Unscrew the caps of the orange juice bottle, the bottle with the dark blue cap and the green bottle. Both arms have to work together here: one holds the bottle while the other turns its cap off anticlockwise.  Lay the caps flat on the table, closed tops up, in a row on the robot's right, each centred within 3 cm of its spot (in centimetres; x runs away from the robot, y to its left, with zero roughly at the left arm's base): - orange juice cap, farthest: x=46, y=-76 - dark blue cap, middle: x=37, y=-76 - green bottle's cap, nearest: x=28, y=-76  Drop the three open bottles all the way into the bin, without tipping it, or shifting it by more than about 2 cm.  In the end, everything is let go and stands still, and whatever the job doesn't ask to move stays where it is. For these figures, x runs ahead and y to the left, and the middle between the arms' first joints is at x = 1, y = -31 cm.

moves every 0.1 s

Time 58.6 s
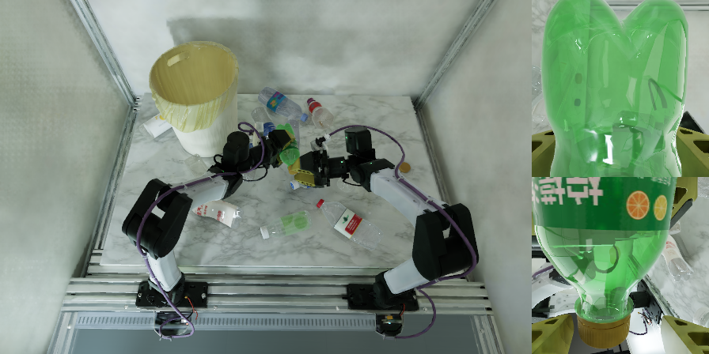C562 R525688353404526502526596507056 L524685377587511548511401503055

R546482492545523480500 L496503498493487499490
R540487507548525476500 L493505497489480498490
R531500518541525476500 L488507495486471496490
R528508521534525477500 L482507495485464494490
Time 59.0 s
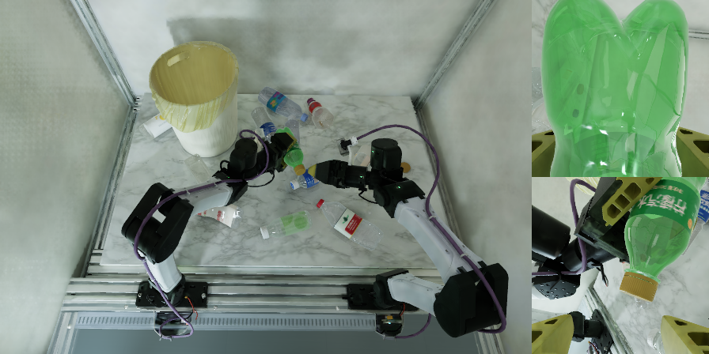C562 R535681351413535535547580537056 L526688376578516561508401515055

R523506520527520482500 L477507498486459492490
R517497517524515487500 L473509501487455491490
R513493513518511491500 L470510503489457492490
R510492509513508494500 L469510503492460492490
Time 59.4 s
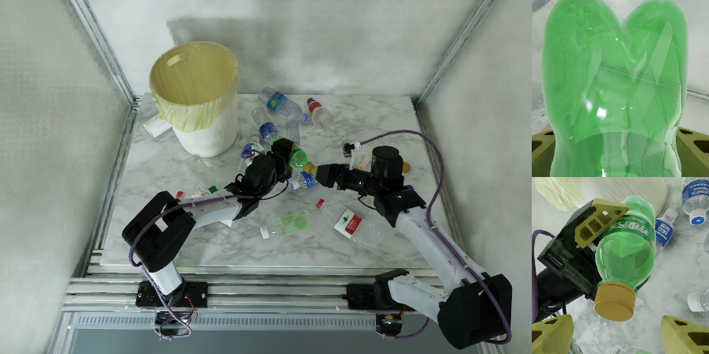C562 R539684354422538550560568542056 L524690375553520582494404527055

R507491506510505496500 L470507503495468494490
R506492504509504497500 L474506503497475495490
R505491503508503498500 L479506502498483498490
R505491502508503498500 L485506501498489499490
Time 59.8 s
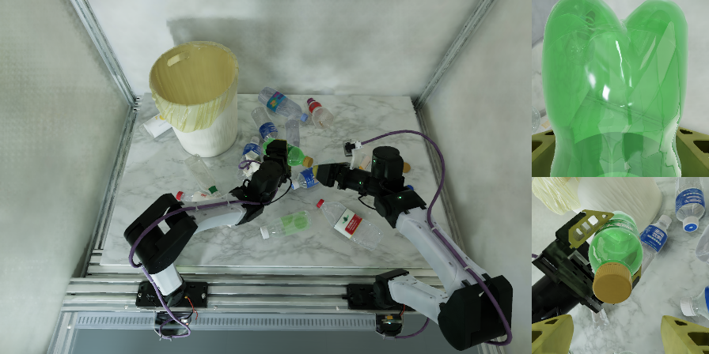C562 R540683355424538553563565543056 L519690376535520592483405527055

R504493501507502498500 L490507500498494501490
R502496501504501499500 L493507499498496501490
L495506498499497501490
L496506498
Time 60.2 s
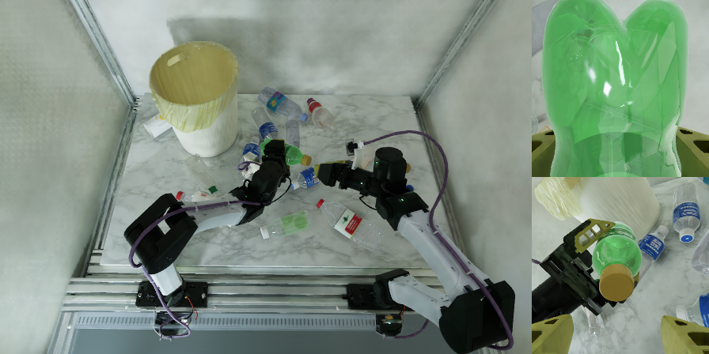C562 R541681356425536556564562546056 L518690376531520593482405527055

L497505498
L497505498
L497506498
L498506498
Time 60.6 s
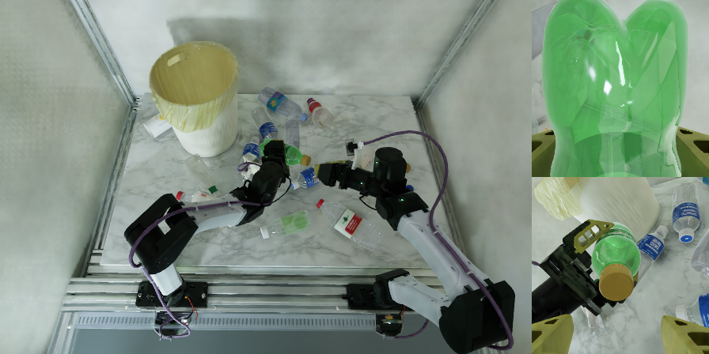C562 R541681356425536556564562546056 L517690376530520593482405527055

L499504498
hold
hold
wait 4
R493504504
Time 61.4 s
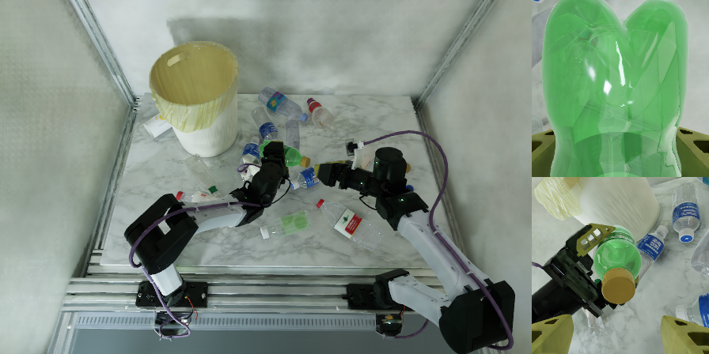C562 R541681356425536556564562546056 L517691376530521593482405527055

R487507508
R478511515
R474511522
R479506521501504501500
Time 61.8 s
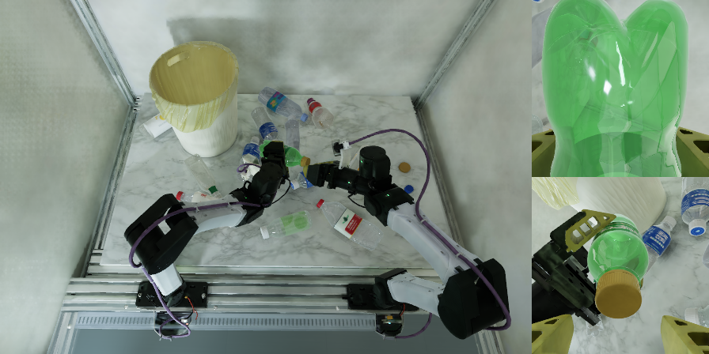C562 R533688358424539552563562546056 L517691376530521593482405527055

R487498520502505502500
R495488516504505503500
R499486513504504503500
R499486510503503502500
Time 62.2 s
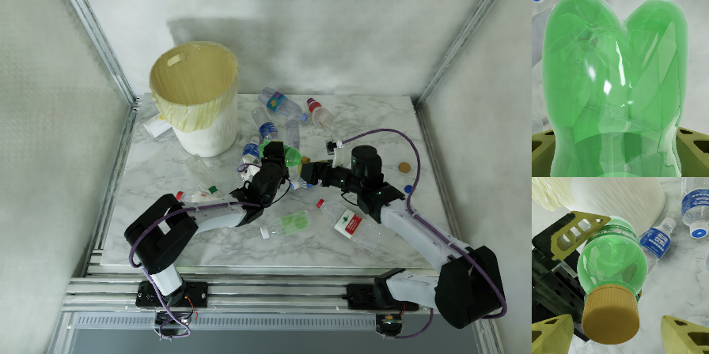C562 R531689360424538553564562546056 L517691376530521593482405527055

R500488508502503502500
R500489508502503502500
R499489508502503502500
R499489507
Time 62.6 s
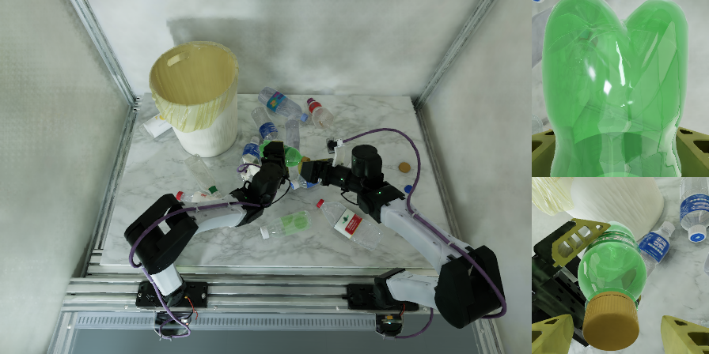C562 R531688361425537555564562546056 L517691376530521593482405527055

R499491505
R500495502501500500460
R500499500500500500460
R500501500499500500464
